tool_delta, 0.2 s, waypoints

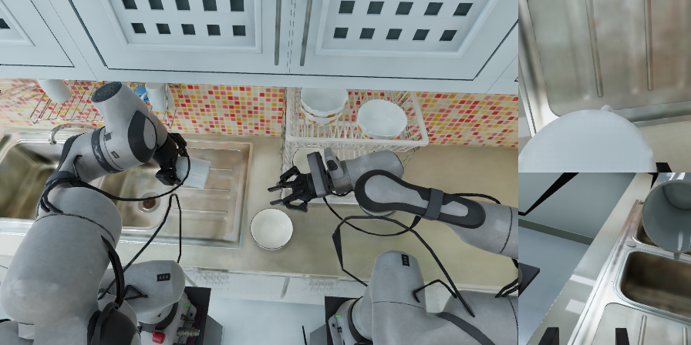R 29 800 409, -93 37 -8, -15 -16 97, 37. L -241 773 482, 22 97 6, 17 -10 98, 80. Camera 1105, -1 85 52, 100 2 0

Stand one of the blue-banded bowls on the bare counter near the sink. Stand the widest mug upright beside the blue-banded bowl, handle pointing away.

R539517537498483508499 L455489521504483481459
